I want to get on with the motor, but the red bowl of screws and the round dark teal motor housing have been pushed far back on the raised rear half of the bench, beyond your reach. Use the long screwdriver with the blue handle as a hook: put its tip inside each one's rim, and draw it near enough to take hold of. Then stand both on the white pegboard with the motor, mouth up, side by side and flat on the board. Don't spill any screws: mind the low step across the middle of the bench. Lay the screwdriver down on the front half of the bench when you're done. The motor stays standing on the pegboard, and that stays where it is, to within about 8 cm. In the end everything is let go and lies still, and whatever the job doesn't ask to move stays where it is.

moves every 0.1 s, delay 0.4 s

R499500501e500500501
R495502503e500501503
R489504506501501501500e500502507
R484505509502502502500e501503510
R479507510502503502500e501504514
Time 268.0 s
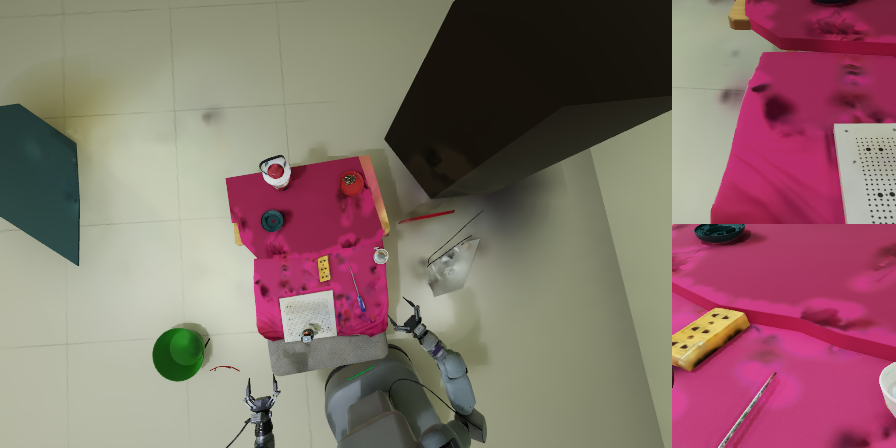C586 R567740180433528569572501570101e651746049 L425735109484525595599500517101e484750000

R474509511502503502500e501505518
R469511510502503502500e501505521
R467513508501504502500e501505523
R465514504501504502500e501505524
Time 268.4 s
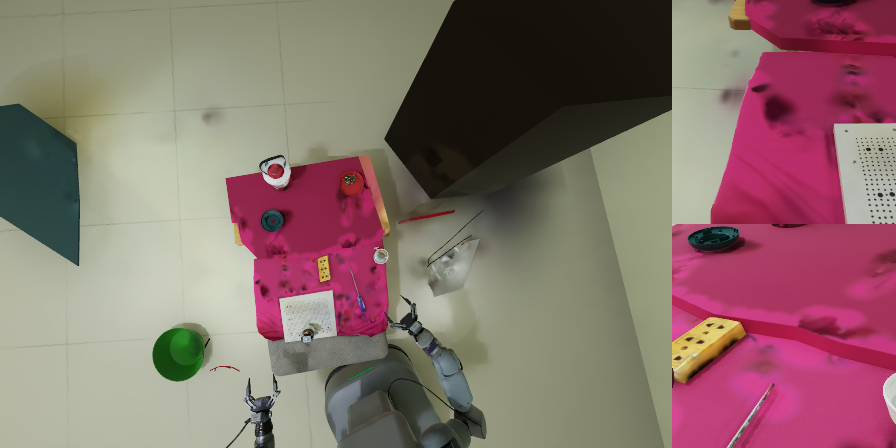C586 R563741183435526571574501567101e651747052 L425735109484525595599500517101e484750000

R464515501501504502500e501504525
R465517497500505502500e501503527
R467519493500505502500e501502527
R469521488500505501500e500501527
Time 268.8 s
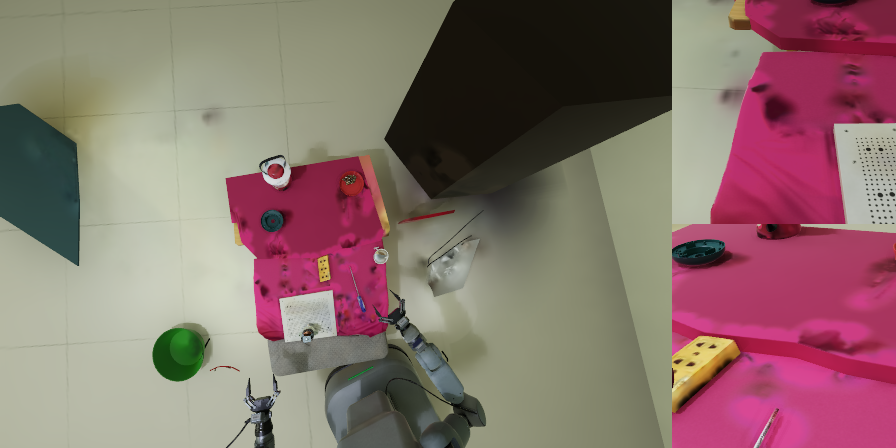C586 R552745187439522576578502562101e651749060 L425735109484525595599500517101e484750000

R474524485499505500500e500500528
R478525481498505500500e500499528
R484527479498506499500e500498527
R490527476497506498500e500498525
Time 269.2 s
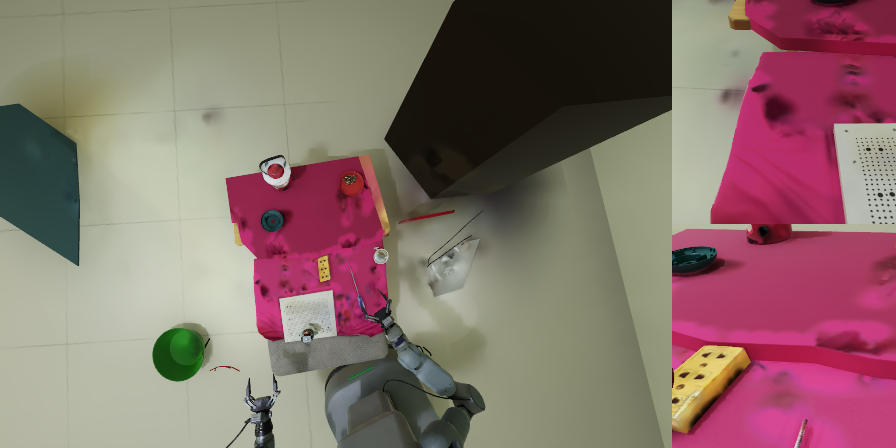C586 R540752187446519582584503555101e652750070 L425735109484525595599500517101e484750000

R495527475497505497500e500497523
R499525476498505497500e500496522
R503525477498505497500e500496520
R506523478498505497500e500496517
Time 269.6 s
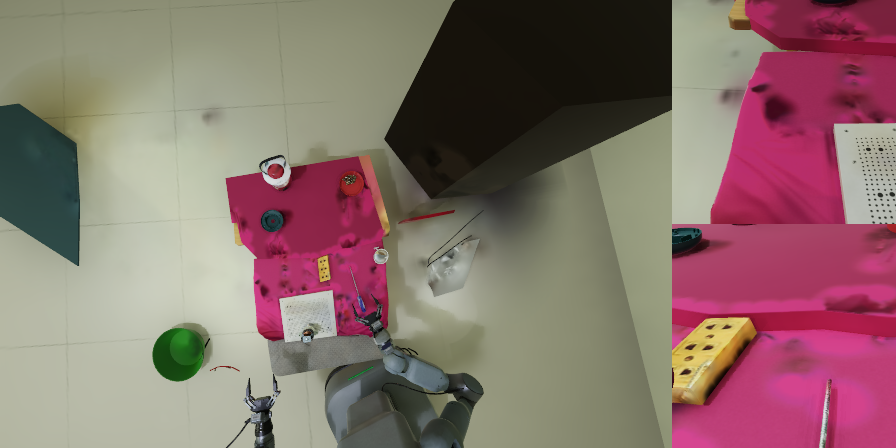C586 R533763179456522587589504545101e652750081 L425735109484525595599500517101e484750000

R508519481498504496500e500496515
R507515484498503497500e500496512
R506510489499502498500e501497508
R504507493e501498505
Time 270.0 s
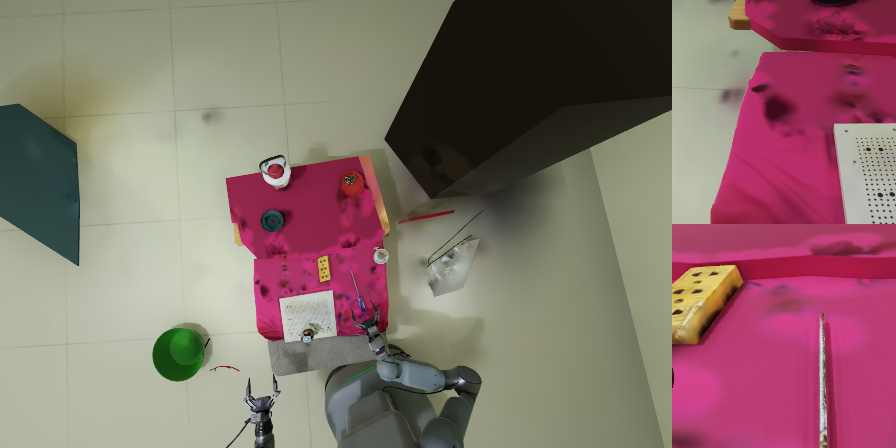C586 R534772171463526589593502538101e652748088 L425735109484525595599500517101e484750000

R502502498e500499502
hold
hold
hold
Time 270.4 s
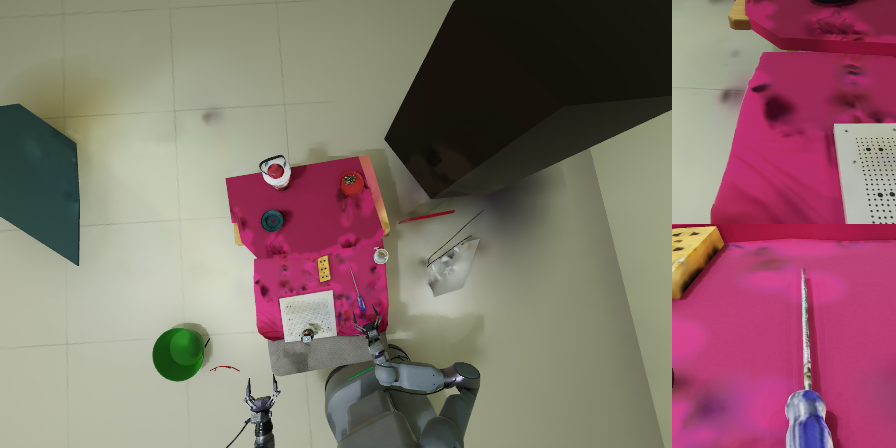C586 R537777165468529590594499534101e652747092 L425735109484525595599500517101e484750000

hold
R501504501501501500489
R501508502501501500489
R502519504501501500466
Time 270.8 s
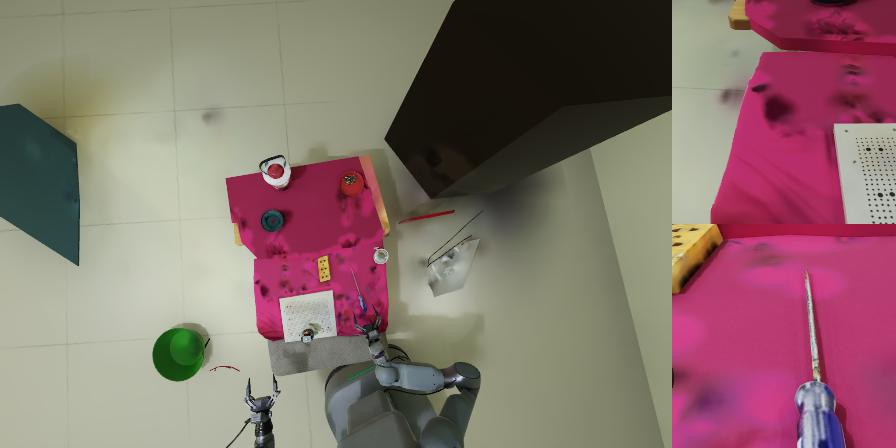C586 R538778165468529590594499534101e652747093 L425735109484525595599500517101e484750000

R502526506502501501472
R503529505501501500466
R503528504501501499480
R501521502500500500488
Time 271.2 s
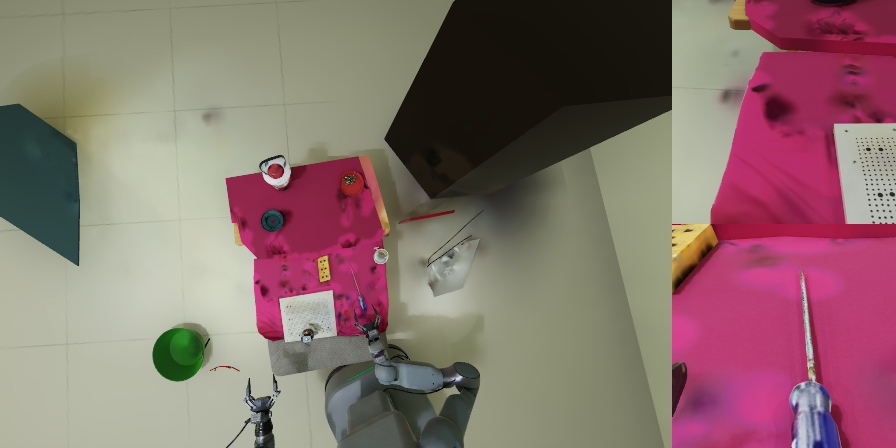C586 R538779166469528591595499533089e651748092 L425735109484525595599500517101e484750000

R501517500
R500510499
R500508499
R499504499
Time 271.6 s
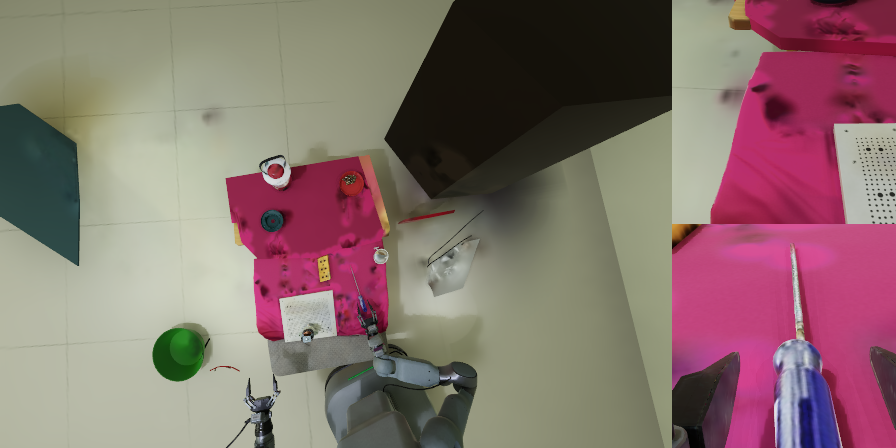C586 R539789168470525592595498532052e650749091 L425735109484525595599500517101e484750000

R499502499
R499501499500500500460
R499501499500500500460
R499501499500500500460
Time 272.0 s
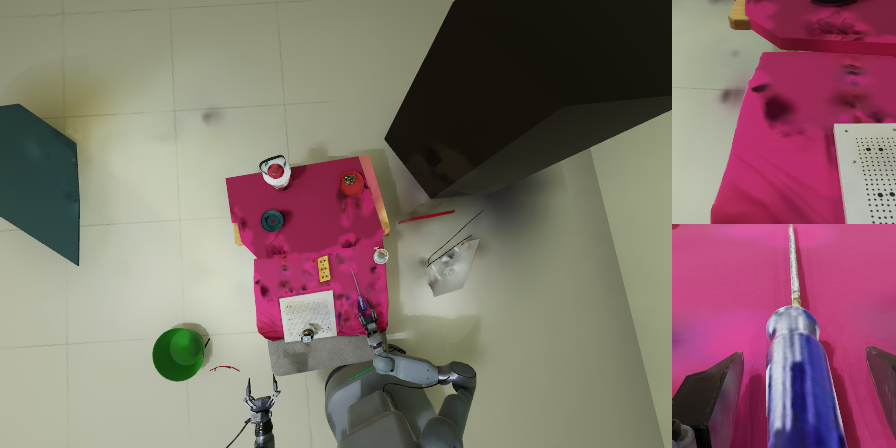C586 R539793168470526592595499532051e649750091 L425735109484525595599500517101e484750000

R499501499500500500477
R500501499500500500477
R500500499500500500477
R500497500
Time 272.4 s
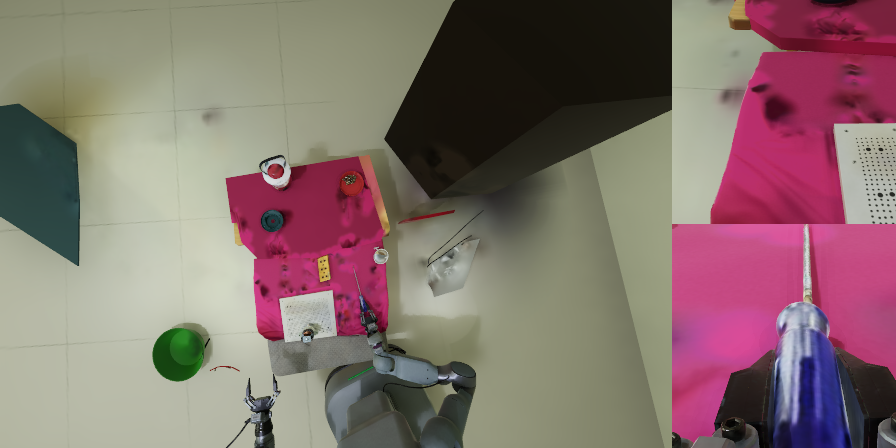C586 R539793168470526592595498532024e649750091 L425735109484525595599500517101e484750000

R499493502
R498483505
R498475507
R498470509
R498470509
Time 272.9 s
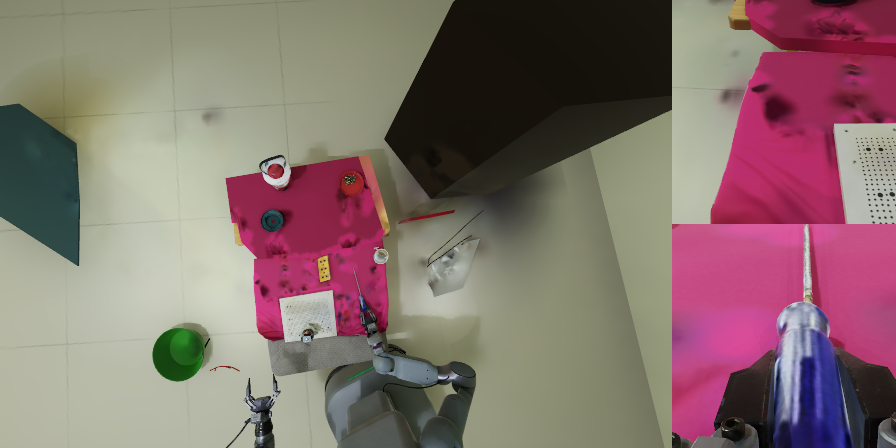C586 R539793168470526592595498532024e649750091 L425735109484525595599500517101e484750000

R499476507
R499483505
R500492503
R501495503
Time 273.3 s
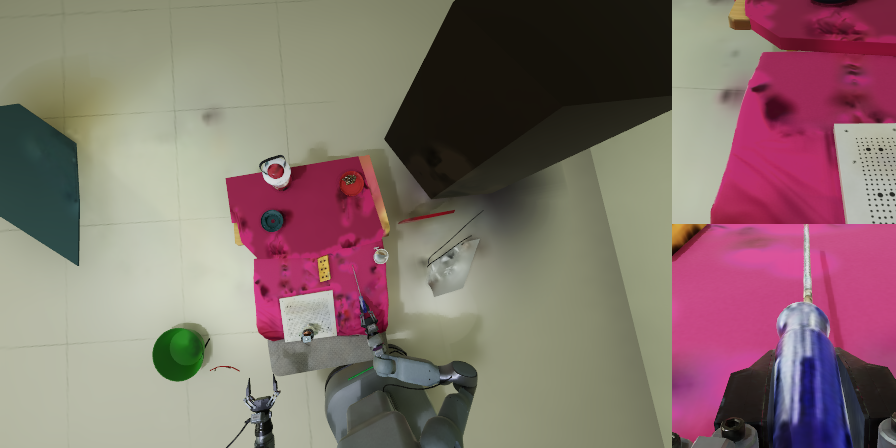C586 R538785169470527591595498532024e650749093 L425735109484525595599500517101e484750000

R501497502
R501497502
R501497502
R501498502
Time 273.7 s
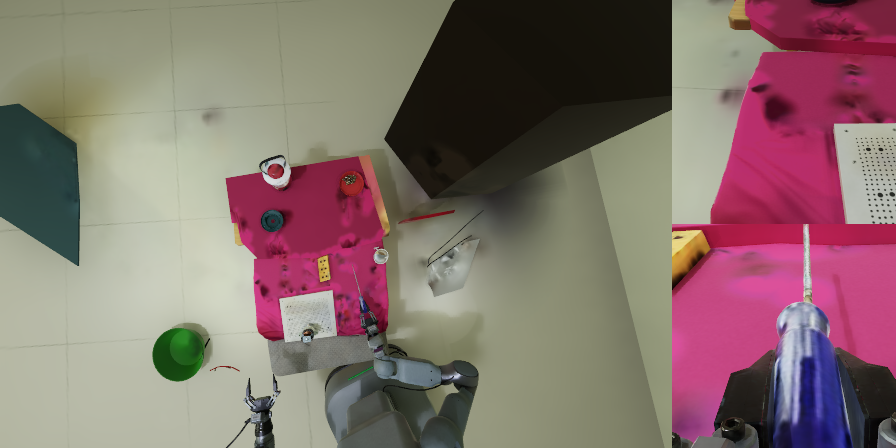C586 R538780171469526592595498532024e650748094 L425735109484525595599500517101e484750000

R500498501
R500499501
hold
hold
hold
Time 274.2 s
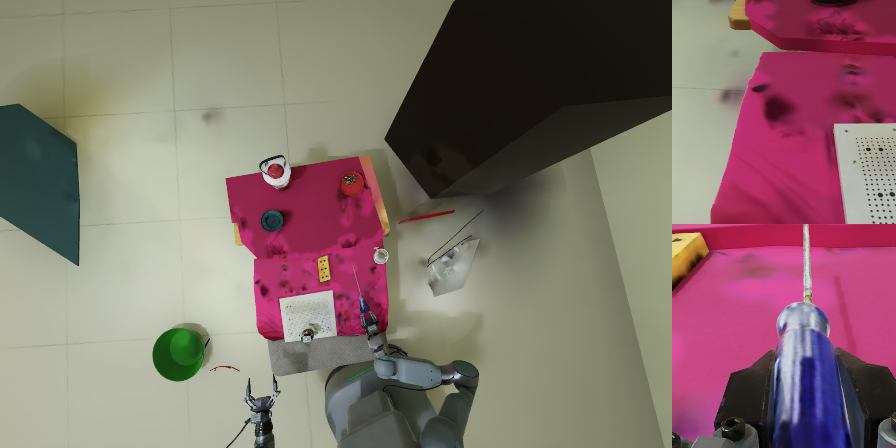C586 R538780171470526592595498532024e650748094 L425735109484525595599500517101e484750000

R496497503498500502490
R491494507496499503490
R482486514493498507490
R476482518491498509490
R482482515494499507490
R482483516494499508490
R478485519490498509490
R479480521492498509490
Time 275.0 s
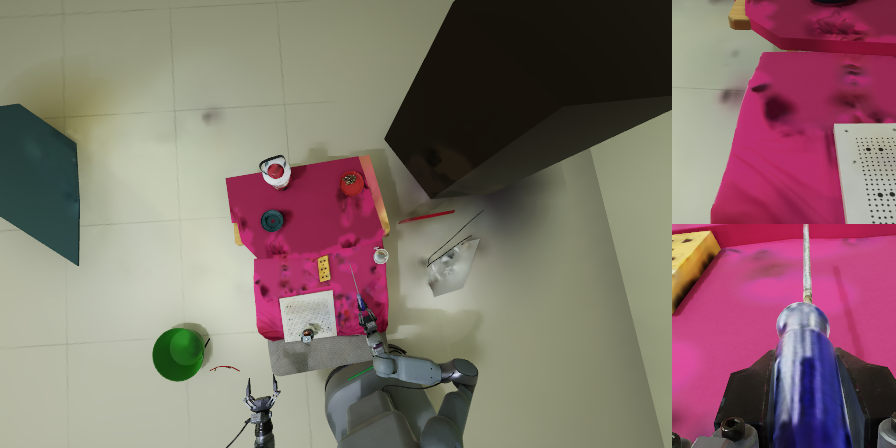C586 R533778175467532589594507533024e649749097 L425735109484525595599500517101e484750000

R479479522493499509490
R477483522490498509490
R480483523492498509490
R482483525492499509490
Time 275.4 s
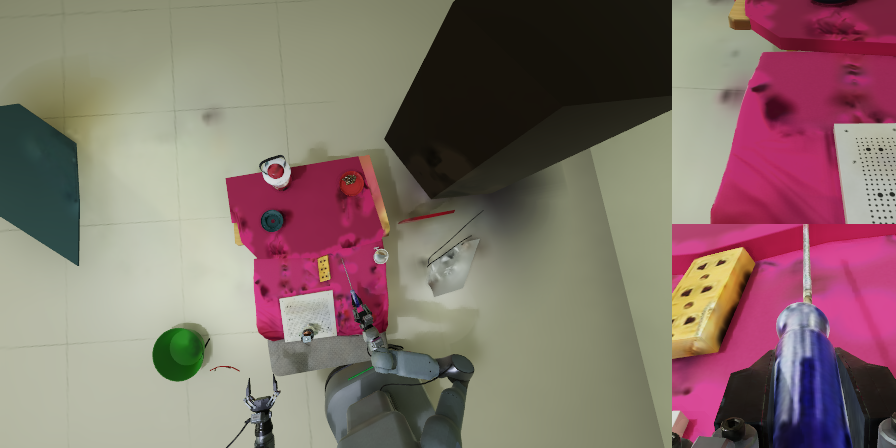C586 R525772181461539583592522533024e644751102 L425735109484525595599500517101e484750000

R479487525490499509490
R482485525492499508490
R483487525491499508490
R480488526489499509490
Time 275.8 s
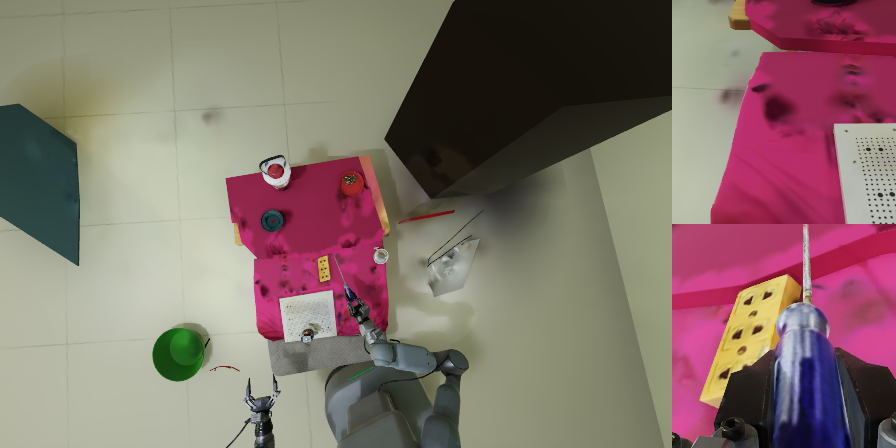C586 R515766190452546575586539531024e636753108 L425735109484525595599500517101e484750000

R482487526492499508490
R481489525492501508490
R477491524490502508490
R475490523490502507490
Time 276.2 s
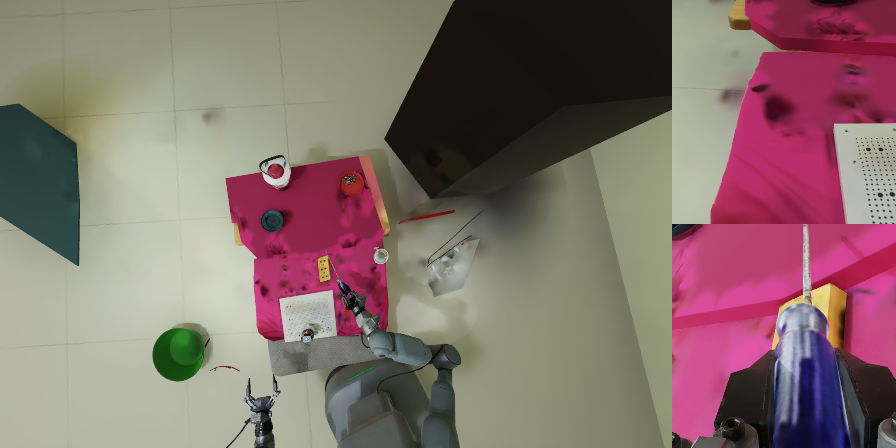C586 R508761198445549568581552527024e628755113 L425735109484525595599500517101e484750000

R475490522490503506490
R472491521490504506490
R469491521490505506490
R481495514494504503490
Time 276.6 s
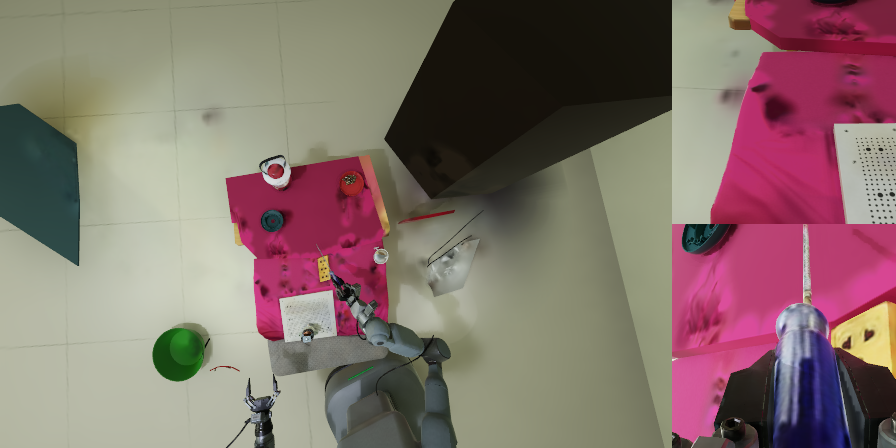C586 R498756208440551561574565518024e615756121 L425735109484525595599500517101e484750000

R481495514494503503490
R475495517491504504490
R468490520489505506490
R480494514493504504490
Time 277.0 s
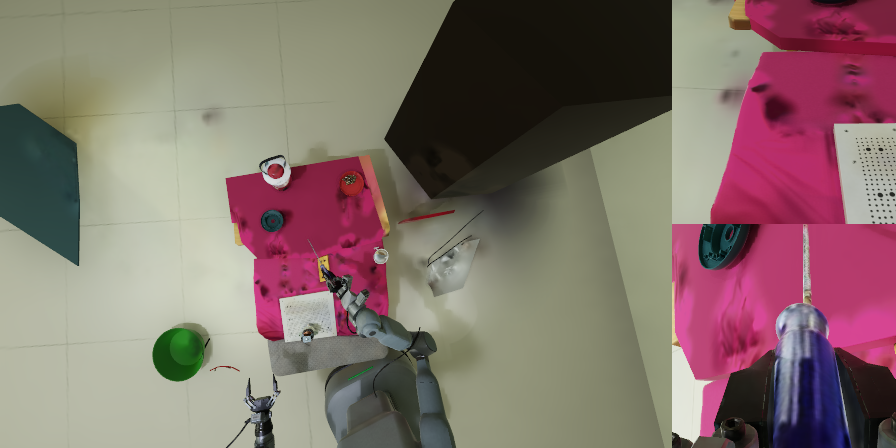C586 R488753214439554558570572506024e601755127 L425735109484525595599500517101e484750000

R482496515493504503490e484484516
R477496518491505504490e480478520
R471491522491505505490
R480497513494503503490
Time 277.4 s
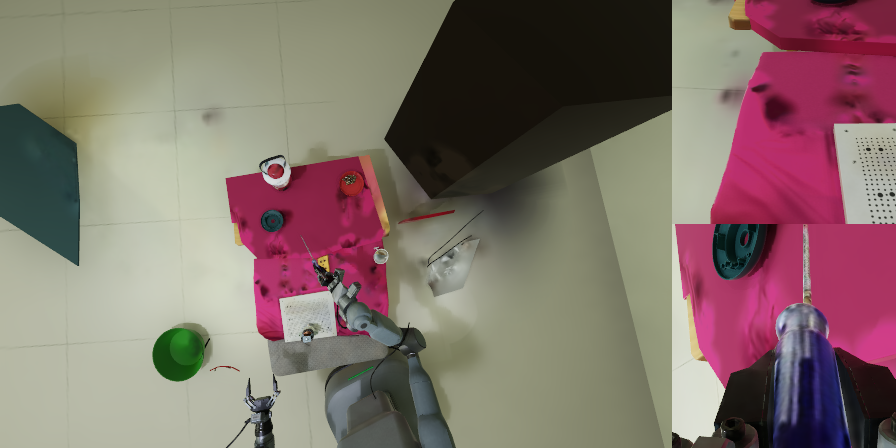C586 R479750221439557555565576494024e588751132 L425735109484525595599500517101e484750000

R480498514493503503490
R476496519490504505490e480473517
R471491522489505506490e477466520
R485497517494504502490
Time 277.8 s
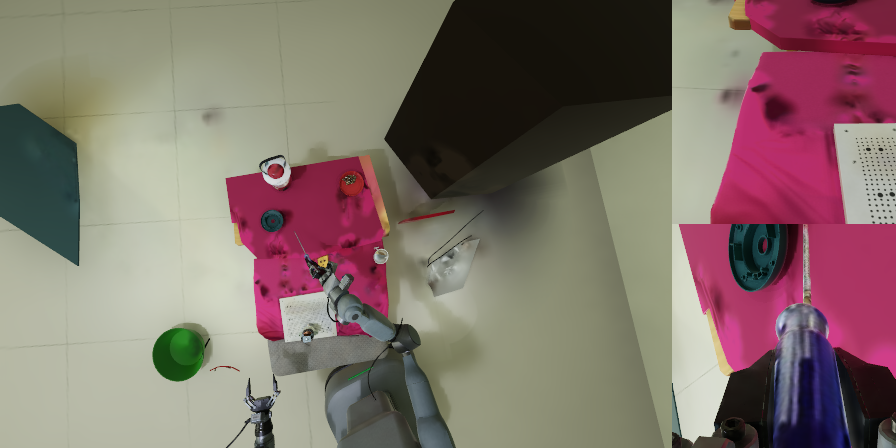C586 R470747227439559552560578482024e579744138 L425735109484525595599500517101e484750000

R485500512495503501490
R484501512494503502490
R483496512494503503490e489475511
R488498511495503503490e495477511
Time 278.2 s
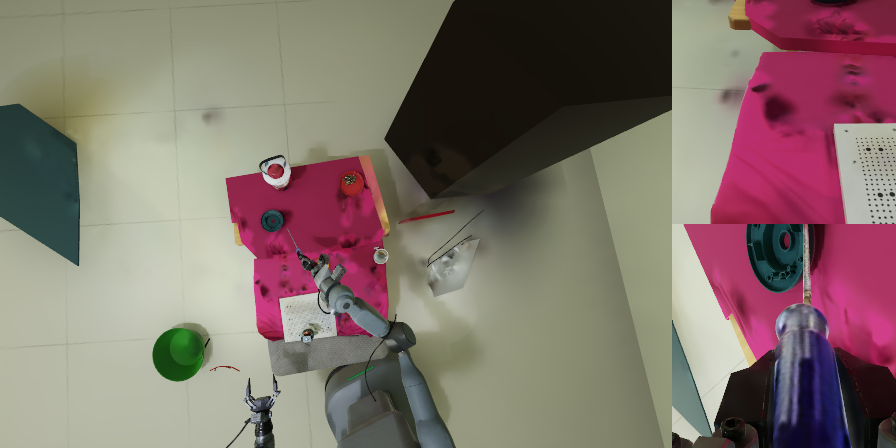C586 R461744234437561548553579469024e571735143 L425735109484525595599500517101e484750000

R493501511497502500490
R494502507497501500490
R493500504497501501490
R493500504e499487505
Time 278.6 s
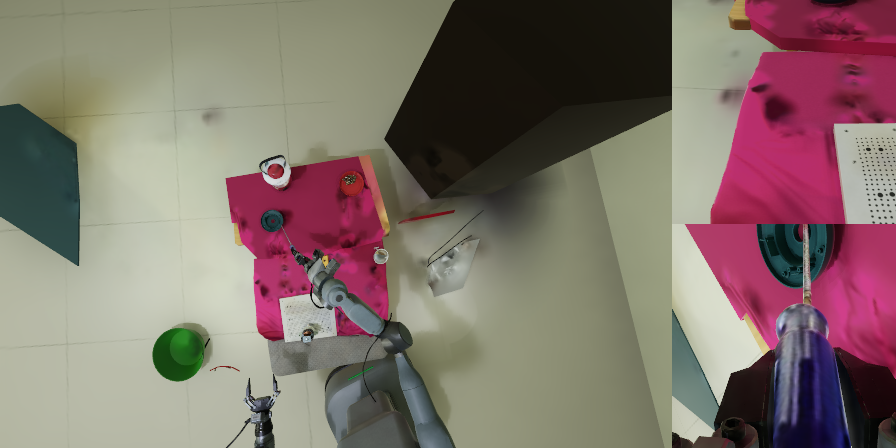C586 R454742239437562546548578460024e565727146 L425735109484525595599500517101e484750000

R493499505498501501490e500486506
R496500506499501500490
R497501505498501501490
R496502501
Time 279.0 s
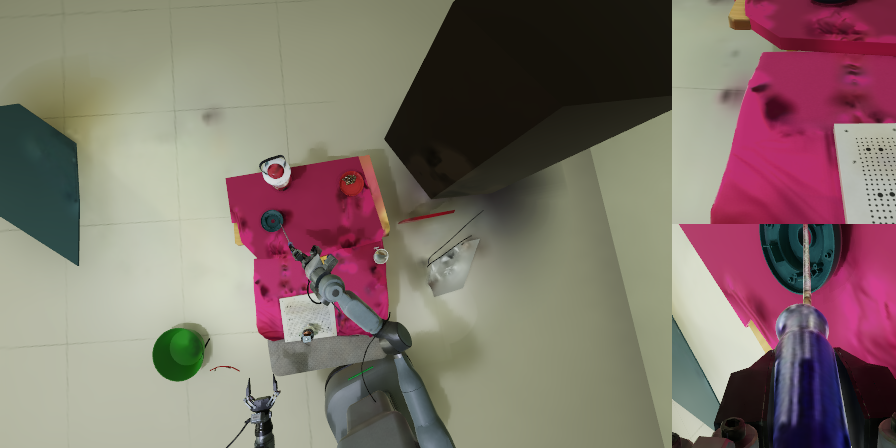C586 R451743241436563544546577456024e563721148 L425735109484525595599500517101e484750000

hold
hold
R498499499
R498499499
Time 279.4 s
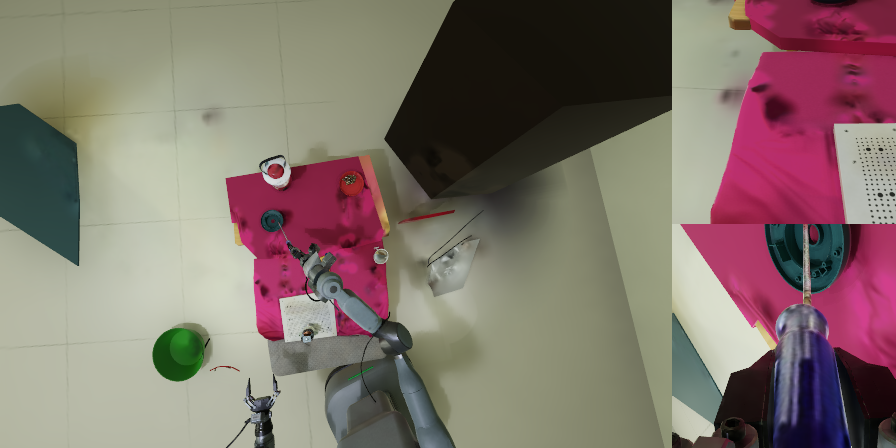C586 R450742243437564544545577454024e562718149 L425735109484525595599500517101e484750000

hold
hold
hold
R496501499500501499490
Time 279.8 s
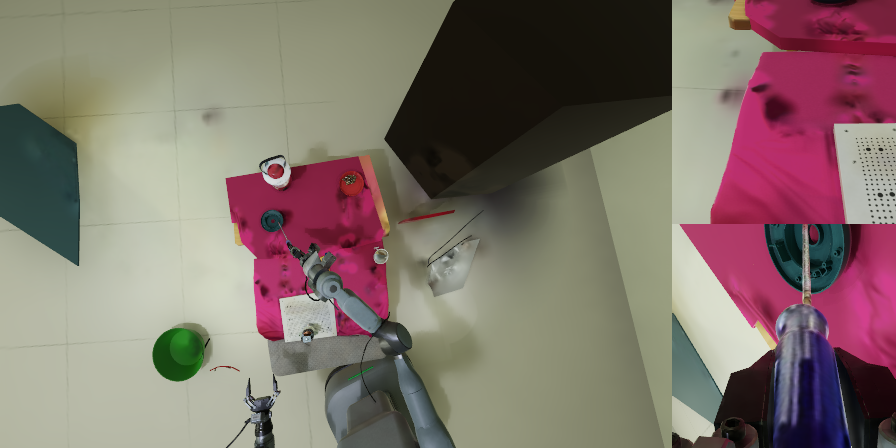C586 R450742243437564544545577454024e561717149 L425735109484525595599500517101e484750000

R492503499
R485506499499502498490
R481510500499503497490
R482513500499502498490e482482498
R487516501499502498490e487484499
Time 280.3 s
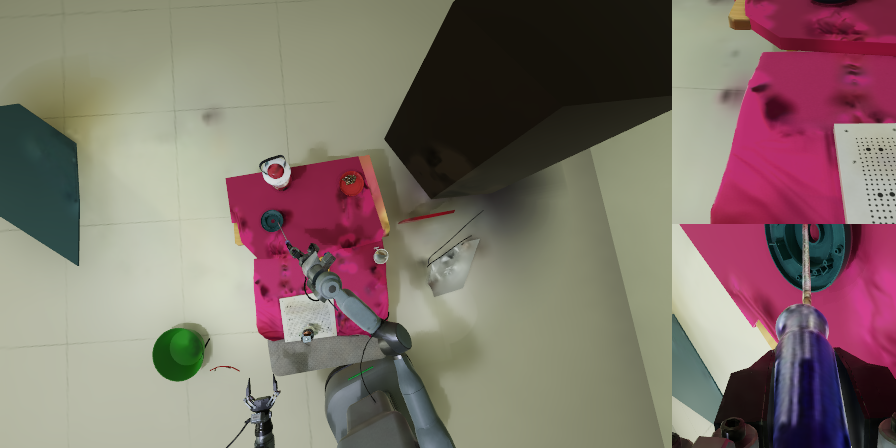C586 R449742243437564544545576454024e560717149 L425735109484525595599500517101e484750000

R499519505500502497490
R500518502
R502513500
R503512498
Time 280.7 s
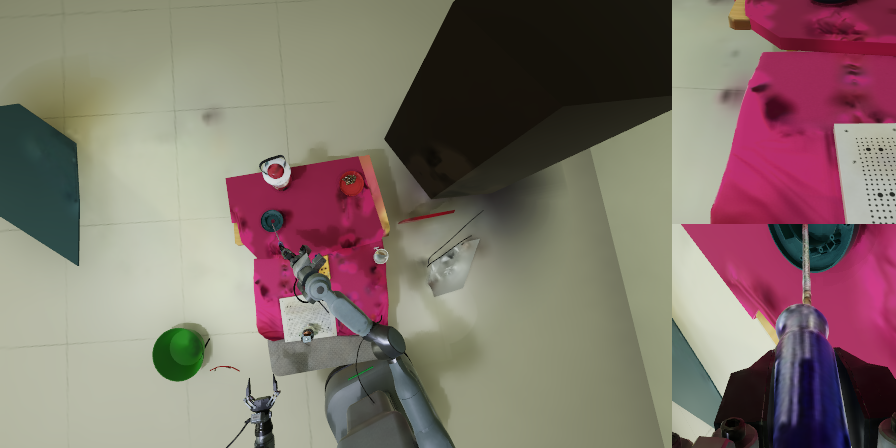C586 R441745242439565544545575452024e553712148 L425735109484525595599500517101e484750000

R506507494
R510504492
R514501487e527512508
R515499482499499499490e530511509
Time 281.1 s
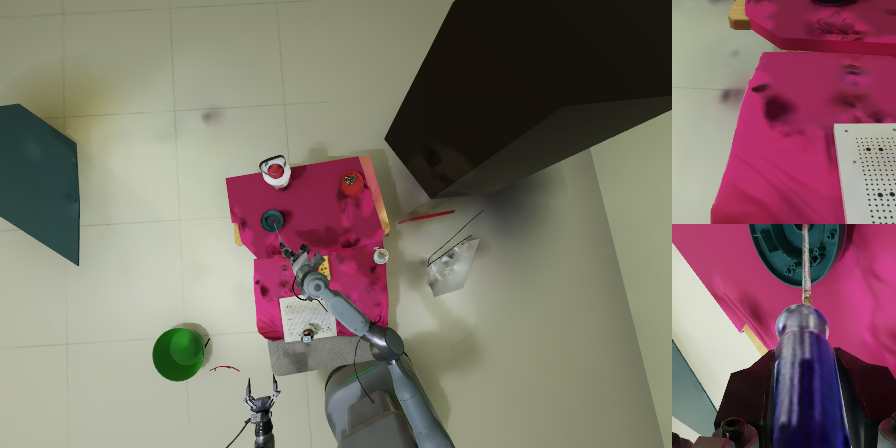C586 R440750243440566545545575451024e552711147 L425735109484525595599500517101e484750000

R520499479499499497490
R519498474498499497490
R520497472498499498490
R521496472498499498490
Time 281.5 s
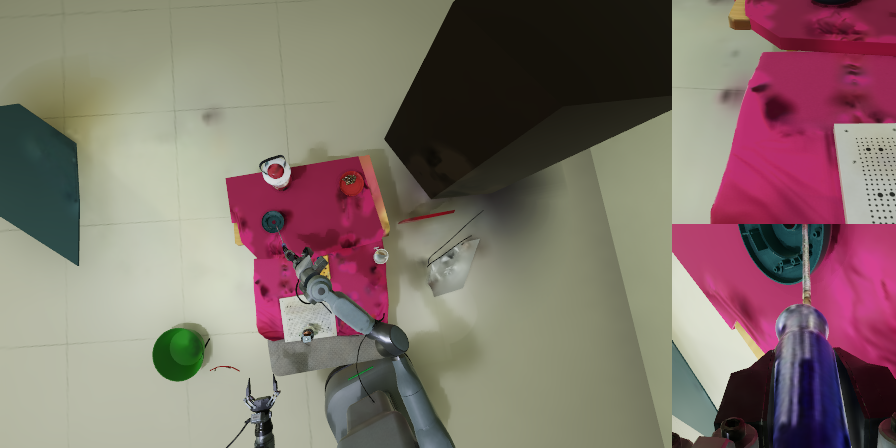C586 R444751239440566545545574450024e559716149 L425735109484525595599500517101e484750000

R522496472497499498490e530506505
R522496472497500498490e528503504
R523497473498500497490
R521498471498499497490
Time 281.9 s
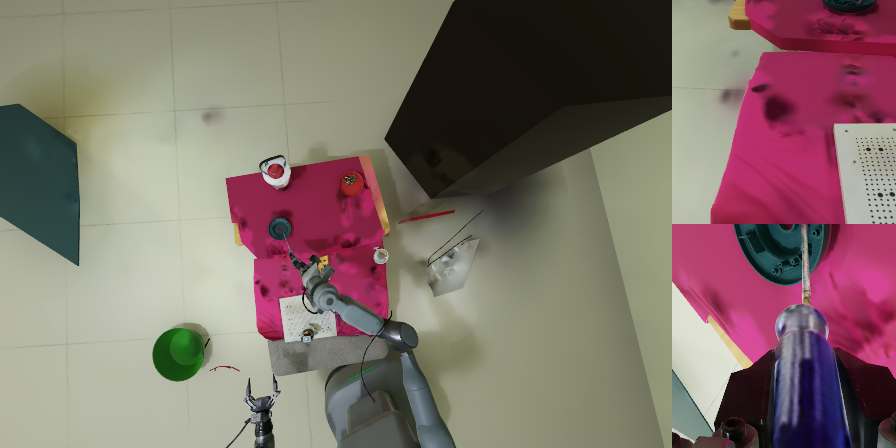C586 R454750228443570542548570448024e572721151 L425735109484525595599500517101e484750000

R521498473498499498490
R520498475498499498490
R517499479
R514499482
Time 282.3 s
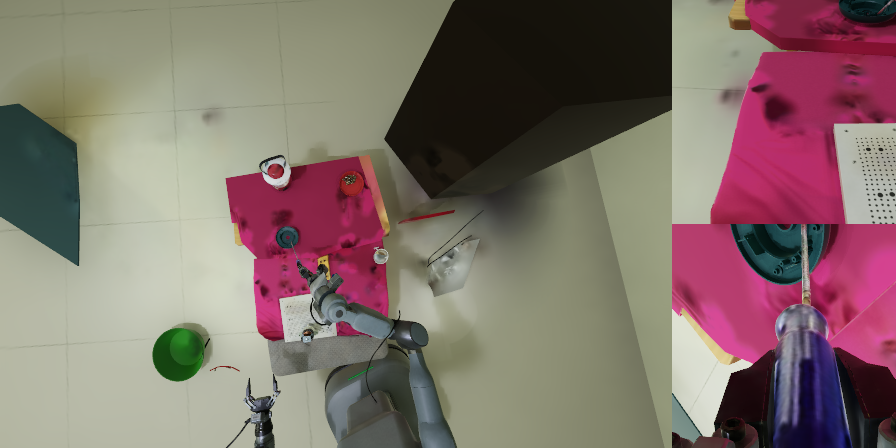C586 R462748219445573540550567445024e580723152 L425735109484525595599500517101e484750000

R511501487
R509503490
R505496495
R502488499
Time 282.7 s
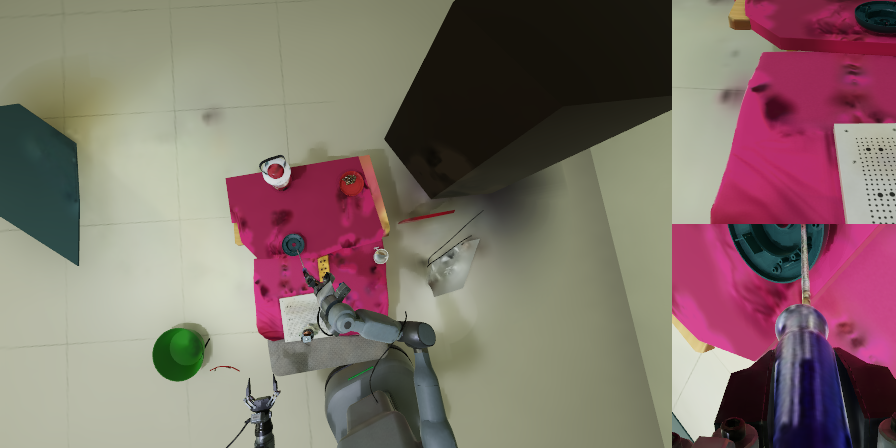C586 R469746211446575538551565444024e588724152 L425735109484525595599500517101e484750000

R499478502
R497471504
R498476504e496482508
R499484503e499485506
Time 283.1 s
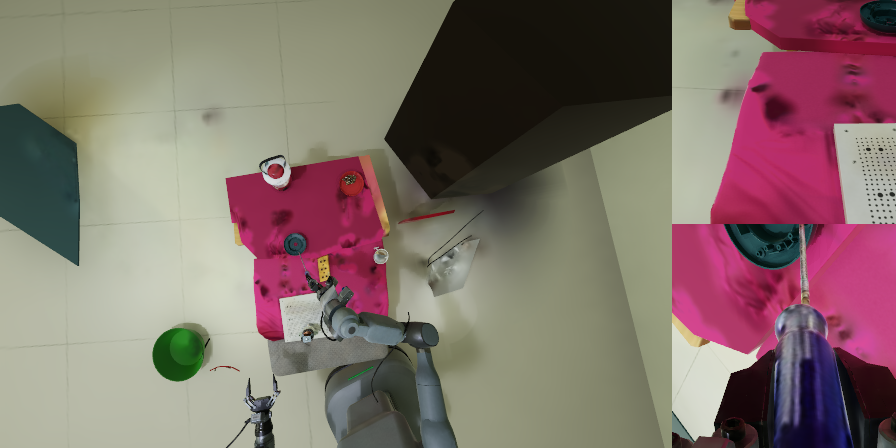C586 R472745208446575537552565444024e590724152 L425735109484525595599500517101e484750000

R501495503
R502500501
R502503500
R502502500
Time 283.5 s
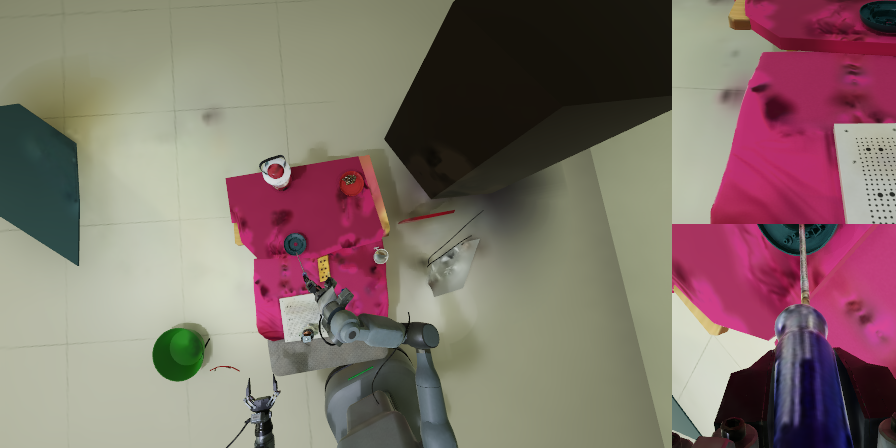C586 R470735208445575537551565444024e588719154 L425735109484525595599500517101e484750000

R502502500
R502502500
hold
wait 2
R503501503499501500490 L501502506
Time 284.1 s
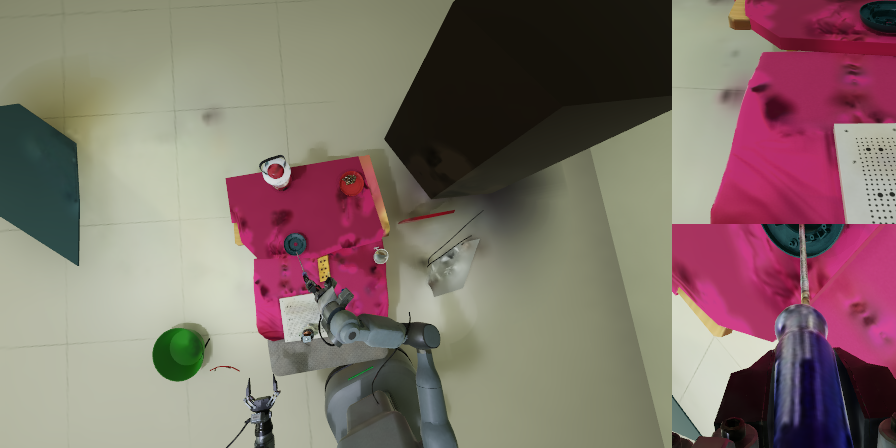C586 R471734209446575537551565444024e589717155 L425735109484525595599500517101e484750000

R506501506 L502504512499500500500
R511501513500503500490 L504507524498500499494e470494503
R515500518501504500490 L505509533498499499494e460493507
R513501516501504500490 L507510528498500500500
R514501517500504500490 L507510528498501499494
R516501519500504501490 L504510532497500499495e463498519
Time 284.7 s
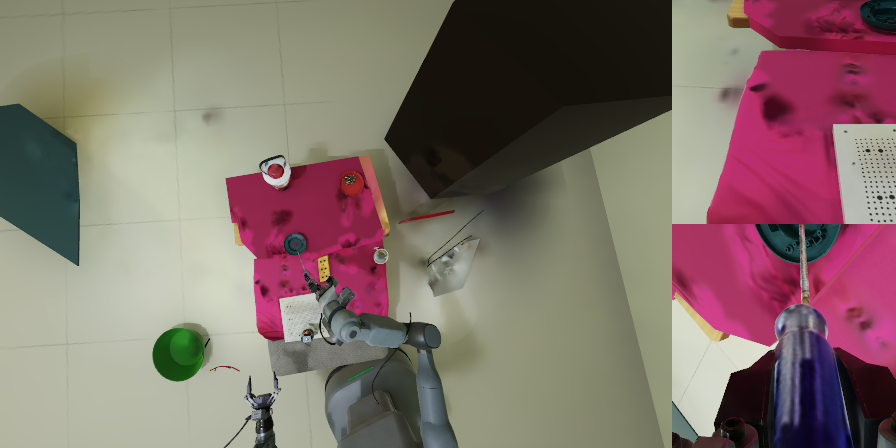C586 R472735210447576537551564443024e589717155 L426736112483526595598500518101e481751000

R520501522501505501490 L506510536497500499500e457495522
R512501513 L505507522
R511501513500503500490 L505508522498501500495
R514500518500503500490 L504510529498499500495e470496523
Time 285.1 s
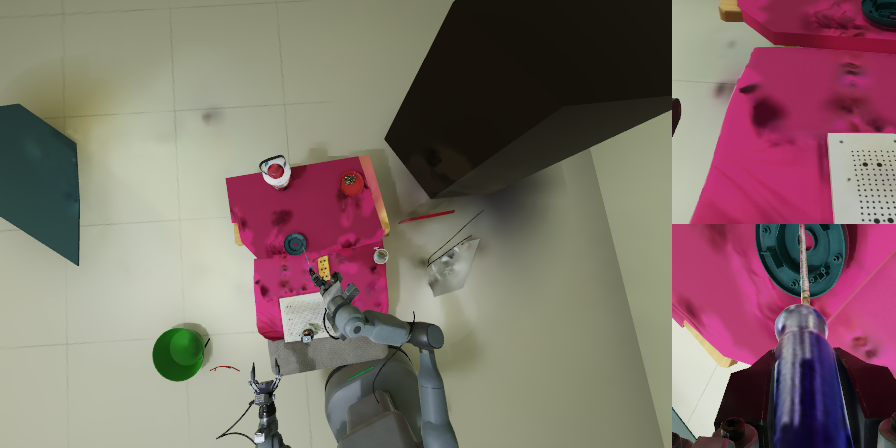C586 R478735217449576541548565441024e592717155 L427740124482529594598500519093e469750000

R519500523501504500490 L506511536498500499500e465495530
R512499515501503501490 L505508522
R511500514500503501490 L503508522498500500495
R515501517500504500490 L503510529497499500495e477498530
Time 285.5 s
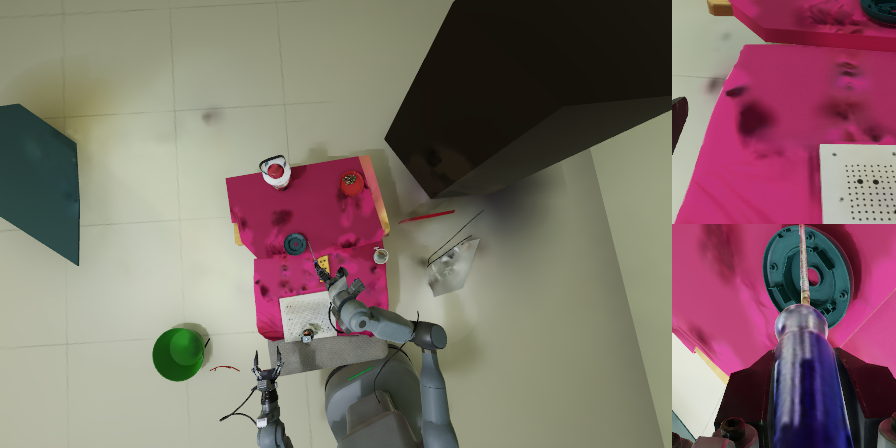C586 R483736222450575543545565439024e595717155 L429743134482532593598500519089e457749000

R520501522500505500490 L506511537497499499500e474498537
R512500514501503500490 L502506522
R512499515501503500490 L504507522498500500495
R514500518501504500490 L504510529498500500495e487500531
